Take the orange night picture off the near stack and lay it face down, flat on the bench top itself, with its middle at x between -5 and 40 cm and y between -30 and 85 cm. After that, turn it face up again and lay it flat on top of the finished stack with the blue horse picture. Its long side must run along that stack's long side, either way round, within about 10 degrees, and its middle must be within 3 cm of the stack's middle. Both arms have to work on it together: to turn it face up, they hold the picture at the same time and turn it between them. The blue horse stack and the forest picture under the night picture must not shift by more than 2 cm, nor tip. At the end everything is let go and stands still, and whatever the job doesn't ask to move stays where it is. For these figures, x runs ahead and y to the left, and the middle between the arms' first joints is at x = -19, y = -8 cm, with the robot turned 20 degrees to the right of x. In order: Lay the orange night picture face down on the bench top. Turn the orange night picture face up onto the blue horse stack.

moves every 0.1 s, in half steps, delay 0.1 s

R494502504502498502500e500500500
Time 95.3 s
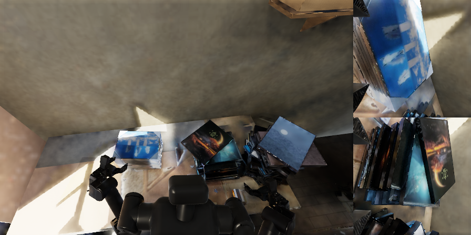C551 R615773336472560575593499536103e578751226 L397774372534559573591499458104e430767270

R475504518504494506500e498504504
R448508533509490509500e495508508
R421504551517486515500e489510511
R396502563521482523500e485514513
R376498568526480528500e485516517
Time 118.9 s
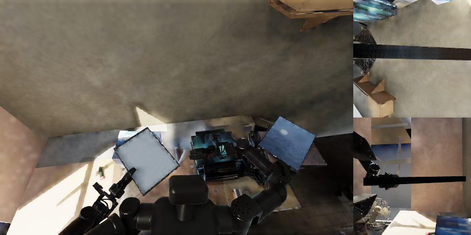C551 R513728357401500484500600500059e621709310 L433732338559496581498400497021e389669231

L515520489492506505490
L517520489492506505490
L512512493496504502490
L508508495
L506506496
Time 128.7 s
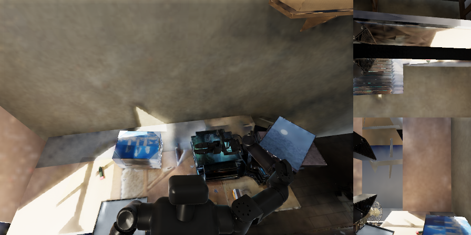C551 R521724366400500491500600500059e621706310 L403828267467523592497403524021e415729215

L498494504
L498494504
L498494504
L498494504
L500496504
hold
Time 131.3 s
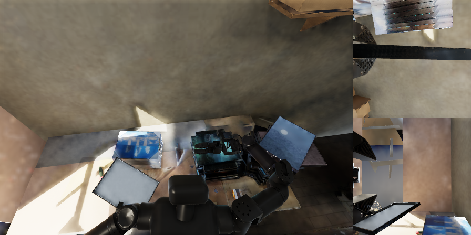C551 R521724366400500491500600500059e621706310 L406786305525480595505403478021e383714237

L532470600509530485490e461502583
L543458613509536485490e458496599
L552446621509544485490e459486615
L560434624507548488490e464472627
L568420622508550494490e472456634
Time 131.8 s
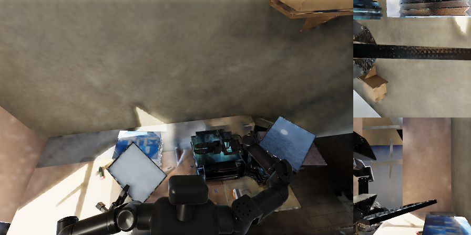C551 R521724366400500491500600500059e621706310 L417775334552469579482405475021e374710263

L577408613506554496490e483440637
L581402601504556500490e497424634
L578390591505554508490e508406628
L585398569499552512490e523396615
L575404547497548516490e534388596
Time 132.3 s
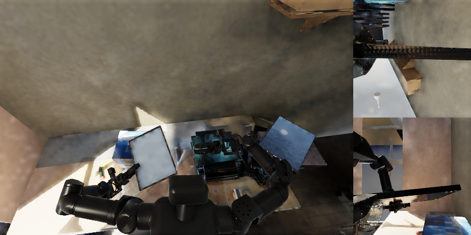C551 R521724366400500491500600500059e621706310 L436753355581468550472405484021e373694292

L569404538497544520490e545384581
L562414524496538524490e552384563
L551422515498532526490e557390546
L543432507498528524490e558402530
L534444504497520522490e553416519
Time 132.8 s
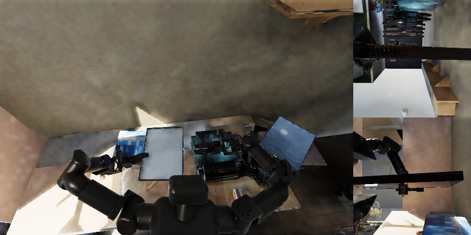C551 R521724366400500491500600500059e621706310 L452733361597487519487401497021e384668309

L528456502497514520490e547432509
L518468501497510514490e534450504
L508480501499506508490e520472501
L502490504e508488499
L500494504
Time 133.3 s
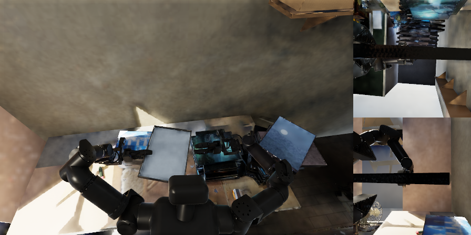C551 R521724366400500491500600500059e621706310 L457725360600500507500400501021e393655312

L498496504
L498496504
L498496504
L498496504
L498498504
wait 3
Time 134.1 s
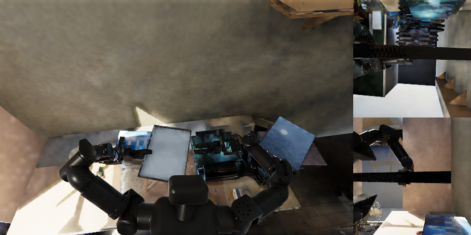C551 R521724366400500491500600500059e621706310 L457725361600500508500400500021e394654312

hold
R494500498
R486500499
R480500497
R474500496
R472500496500500500494
R472502496500500500494
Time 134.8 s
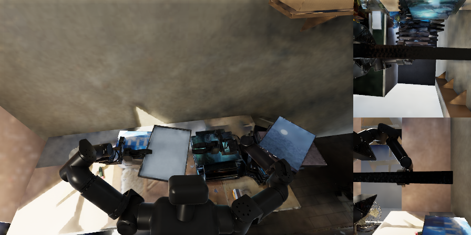C551 R517724366400500492500600500059e621706311 L457725361600500508500400500021e394654312

R472502494500500500492
R474502494498498500495 Le492504493
R482502495 Le491504491
R482502497
R482500497
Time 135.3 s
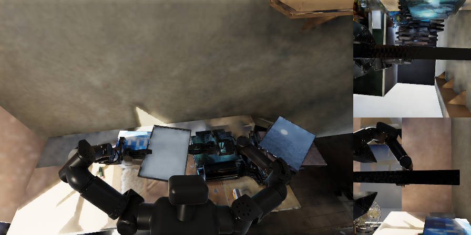C551 R511724366400500492500600500051e620707312 L457725361600500508500400501021e393655311

R482500495
R488502497
R488502497500500500494
R486502497500500500494
R486500497500500500495
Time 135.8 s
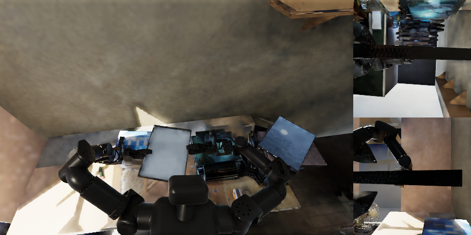C551 R508724365400500492500600500048e620707312 L457725361600500508500400500021e393655311

R488502497
R490502497
R490502497
R490500497
R488502497
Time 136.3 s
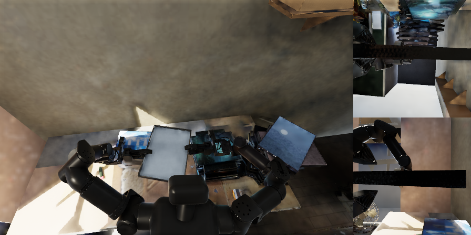C551 R506724365400500492500600501045e619707313 L457725361600500508500400500021e393655311

R488502499
R490502497
R490502497
R492502497
R492502497498498500495
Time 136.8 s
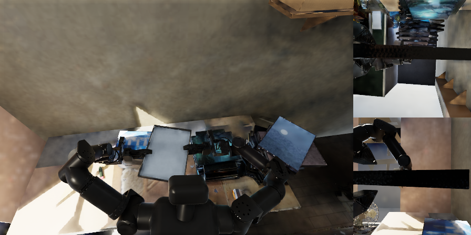C551 R504724365400500492500600501045e619708313 L457725361600500508500400500021e393655311

R490502499498498500495
R490502499
R490500499
R494500498500500500460
R496500496500500500460
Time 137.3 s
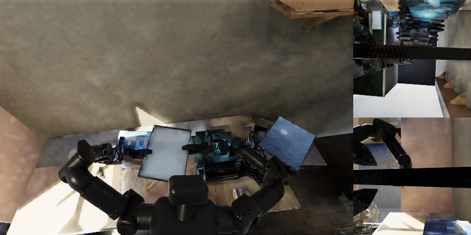C551 R502724365400500491500600500030e618708314 L457725361600500508500400500021e392655311

R498500498500500500471
R498500500500500500481
R498500500500500500481
R498500500500500500481
R498500500514500501490 L500500500514500501490
R498500500528500502490 L500500500528500502490
R500498498552500505490 L502498498552498505490
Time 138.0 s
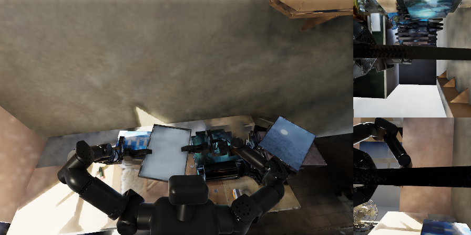C551 R502725365400500492499600507021e619708313 L457725361600500508501400493021e391656309

R500498498570500506490 L502498498572498505490
R500496498583500507490 L500496498584500505490
R500496498589500508490 L500496498591500506490
R500496496589500508490 L502494498590500504490
R500496496591500508490 L502496500590500504490
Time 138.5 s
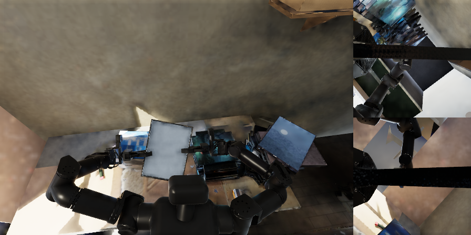C551 R502725365400501492494569572021e621711308 L457725361600501508507431428021e380665296

R500498496589500508490 L502496498590500504490
R500500496589498508490 L500498498590500504490
R500500498589498508490 L500498498590500504490
R500500500589500510490 L500498500590500504490
R500502500589500510490 L500500498590500504490
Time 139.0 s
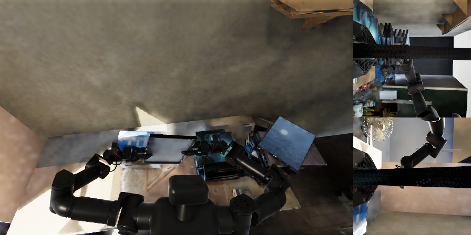C551 R502725364400501492492480598021e620718306 L457725361600502508508520402021e373689288

R500500500589500508490 L500498500590500502490
R500496502589500508490 L500494502592500502490
R500494504591498510490 L500490504594500502490
R500492504585498509490 L500488504588500502490
R500492506579500509490 L500488506582500503490
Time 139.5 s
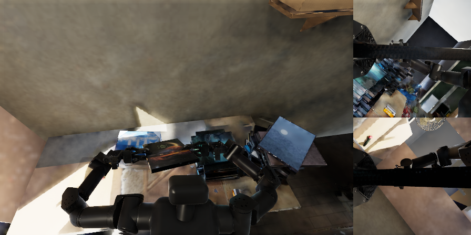C551 R502726364400501492495413550021e614725310 L457726360600502508502586449022e377721285

R500492504557500506490 L500488506560500500490
R502492504536500506490 L500490506540498499490
R500494502518500503540 L500492504522498499490
R500496502504500502540 L500496502506500498490
R500498502502500500540
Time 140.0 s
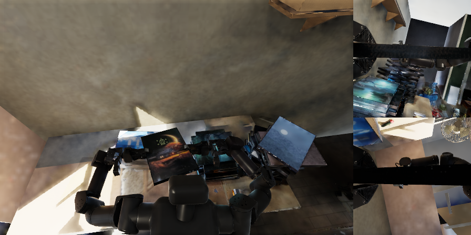C551 R502725364400500491498402521035e610728313 L457725361600501509501598479021e384735289

R500500502500500500526 L500492498
R500500502500502500513 L500492500
R500500502500502500506 L500494500
L500496498
L500496498
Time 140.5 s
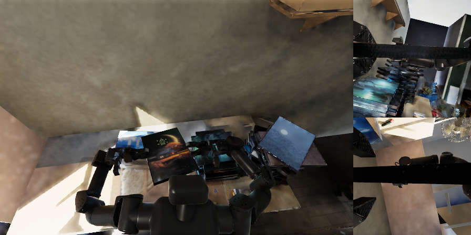C551 R502724364400500492498402521069e610729312 L457725361600500508501598479021e384735289

hold
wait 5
R510500501e502502496
R543498507498506502500e513508479
R583498511496512504500e525512454
R615502511496518504500e536512436
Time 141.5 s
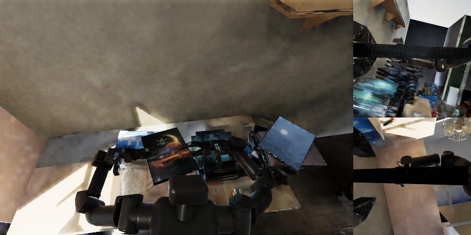C551 R508724365400499494500402521069e612729309 L457725361600500508502598479021e384735289

R633506506498520502500e539508425
R636508495500520500500e537502425
R622508490500518496500e534496432
R595506488500514494500e527492446
R559504490502508496500e516492465
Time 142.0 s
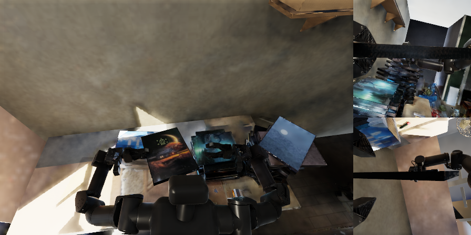C551 R539724365400499510503402521069e620730293 L457725361600500508502598479021e384735289

R524504494e507496486
R506502498
hold
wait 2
L500502504e500502500
L505510510498496502490e504508496
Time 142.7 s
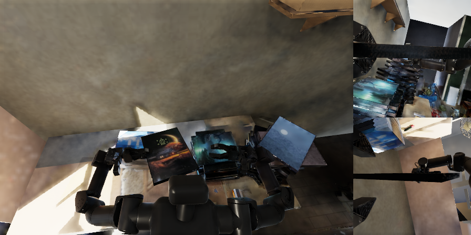C551 R544725364401500512502402520070e622729290 L457725361600500508502598479021e385735289

L509522519498490502490e509516489
L510532529496484502490e515526483
L507542542494478502490e519532479
L503550550494472504490e524538472
L494558559494466504490e528540468
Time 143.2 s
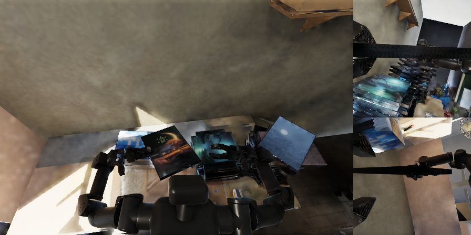C551 R544725363401500512502402520070e622729290 L459732369597504522501597477021e387740286

L478560566496462504490e532542464
L458568571496456506490e534542460
L440570572498450506490e537540454
L420574567499448508490e537536450
L400576559499448510490e539532449
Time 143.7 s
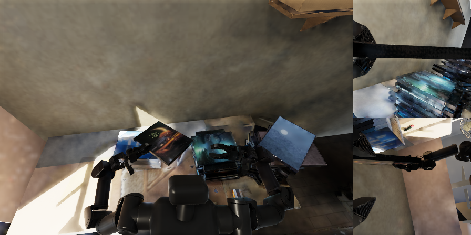C551 R544725363401500512502402520070e622729290 L448750387581511558504597476021e395749276

L385574545499446512490e539528447
L376568532499448512490e537524448
L377562516499452514490e533518452
L384554503499458514490e529514456
L401542494499466512490e526510464
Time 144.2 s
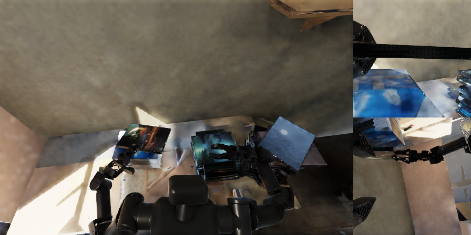C551 R544725364401500512502402520070e622729290 L418767397545519587502597477021e403755264

L425532491499474510490e520508475
L455518493500486506490e513504483
L484508497e506502494
L496504498
hold
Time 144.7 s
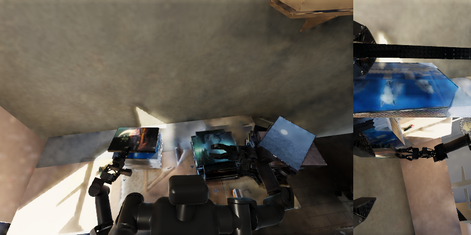C551 R544725364401500512502402520070e622729290 L404772396530521593500597478021e407757259

hold
hold
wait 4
L500506502
L500514502
L502524500
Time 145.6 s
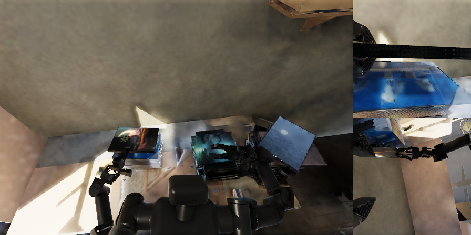C551 R544725364401500512502402520070e622729290 L404773396529522593499597477021e407757259

L502530500
L502532500496500500514
L502530500492500501500
L502530502484500501515
L500534504474500500507
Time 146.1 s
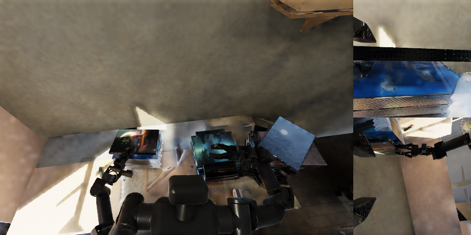C551 R544725364401500512502402520070e622729290 L404781396529527592499596472034e407757260

L502526506472500502513
L502524506474500502511
L504520498480502501513
L503516490484502501508
L501512480490500501500
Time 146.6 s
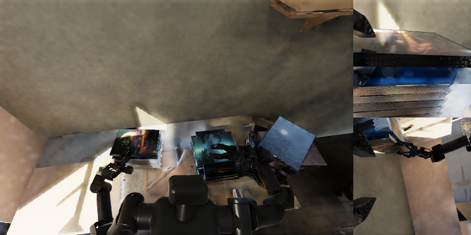C551 R544725364401500512502402520070e622729290 L404786396529544585499589454049e405756262

L500508472
L498510468
L500510470
L501510478
L499508480
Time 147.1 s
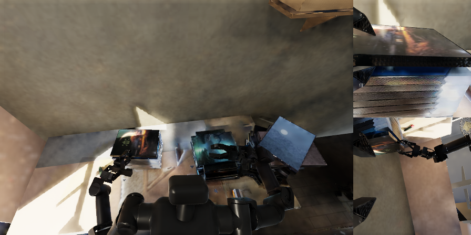C551 R544725364401500512502402520070e622729290 L404786390529546584499588452052e406755257

L499506478
L499508478
L501508484
L501506486
L501504484
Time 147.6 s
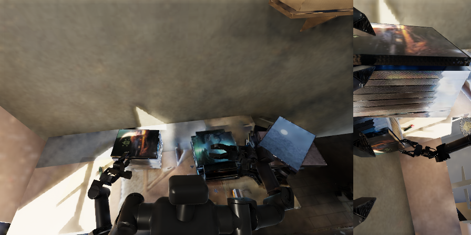C551 R544725364401500512502402520070e622729290 L404786387529546584499588452052e406755254

L499506484
L499510484
L499510488
L501500488
L501488488
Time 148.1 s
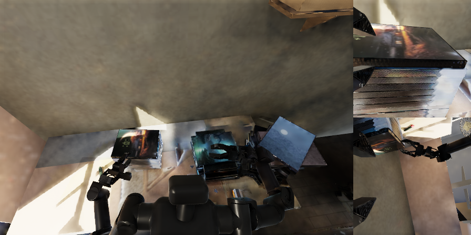C551 R544725364401500512502402520070e622729290 L404784384529546584499588452052e407754252

L499488490
L497492490
L497502492
L498510494
L498512496
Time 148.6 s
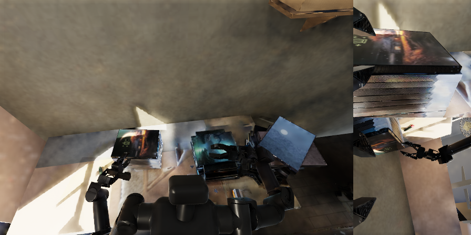C551 R544725364401500512502402520070e622729290 L404781383529546584499588453052e407754251

L498512496
L500510496
L500510496
L500506498
L500504500
hold
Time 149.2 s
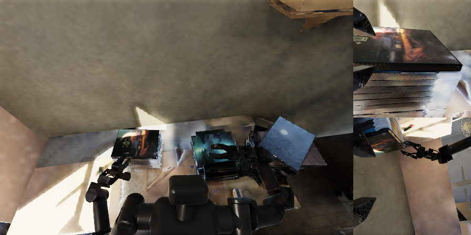C551 R544725364401500512502402520070e622729290 L404782383529547584499587452052e407754250

hold
L485486485e500498494
L451454453e497490480
L423426427e496484470
L432436436e496486474
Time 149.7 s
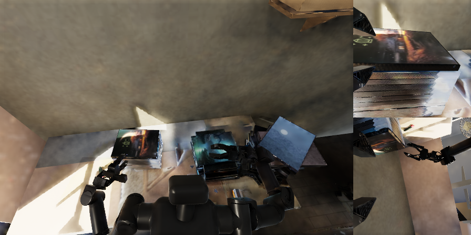C551 R544725364401500512502402520070e622729290 L397774374530547583499587451052e406753248

L466470470e499494488
L492494493
hold
hold
hold
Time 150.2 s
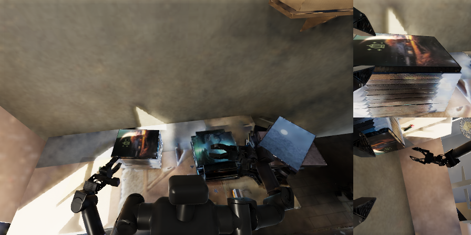C551 R544725364401500512502402520070e622729290 L392770371529547583499587451052e406751246

hold
hold
hold
hold
hold
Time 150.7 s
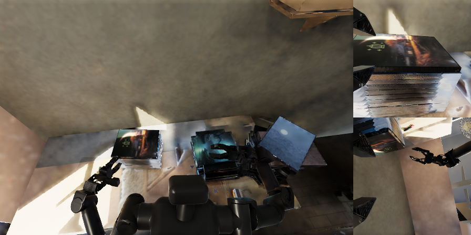C551 R544725364401500512502402520070e622729290 L392770370529547583499587451052e406751246

hold
hold
hold
hold
hold
